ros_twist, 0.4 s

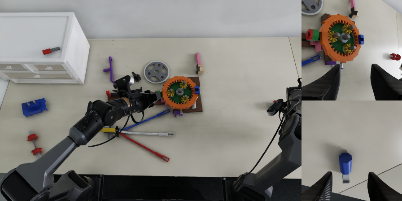R 229 -538 61, -34 -34 -87, 65 -76 5, 41. L 290 35 263, 49 -57 -66, -1 -76 65, 34. Camera -11 4 989, 37 5 -93, 2 -100 -4

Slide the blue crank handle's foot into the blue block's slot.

right_twist: {linear: {x: 0.000, y: -0.001, z: 0.000}, angular: {x: -0.01, y: 0.00, z: 0.01}}
right_gripper: {position: 0.042}
left_twist: {linear: {x: 0.000, y: 0.000, z: 0.000}, angular: {x: 0.00, y: 0.00, z: 0.00}}
left_gripper: {position: 0.035}
